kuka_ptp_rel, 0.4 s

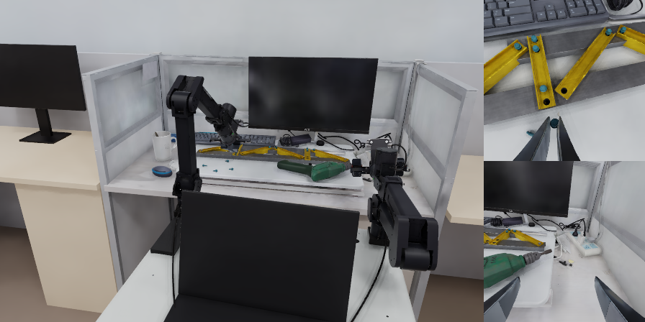R joints 6 2 2 -4 5 -6, 243 -293 111, 99 2 -11, 3 -99 11, 88. L joints -8 87 51 -13 3 -3, 393 235 51, 62 -15 -77, -13 -99 9, 9. Camera -964 -97 593, 90 20 -39, 22 -98 1

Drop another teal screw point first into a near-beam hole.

L: PTP_REL {A1 -1.90, A2 -0.91, A3 -8.26, A4 15.45, A5 -1.45, A6 2.09}
L: GRIP(0.0)
